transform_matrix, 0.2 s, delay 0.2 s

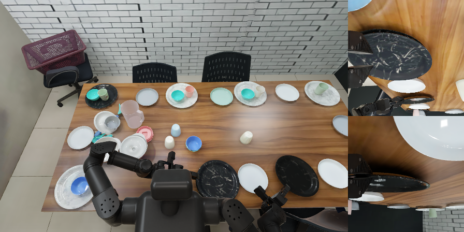R 165 -718 45, 57 -73 -39, 23 -31 92, 5. L 220 -149 108, -10 -83 -55, -7 -55 83, 22. Camera -89 -24 1273, 55 0 -84, -1 -100 -1
right matrix: 0.790 0.231 0.567 0.165 0.613 -0.311 -0.727 -0.718 0.009 0.922 -0.388 0.045; gripper: 0.005
left matrix: 0.993 -0.069 -0.100 0.220 -0.122 -0.549 -0.827 -0.149 0.002 0.833 -0.554 0.108; gripper: 0.022

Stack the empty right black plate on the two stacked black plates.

right matrix: 0.791 0.178 0.585 0.165 0.611 -0.238 -0.755 -0.718 0.005 0.955 -0.297 0.063; gripper: 0.000
left matrix: 0.993 -0.067 -0.099 0.220 -0.120 -0.556 -0.823 -0.147 0.000 0.829 -0.560 0.128
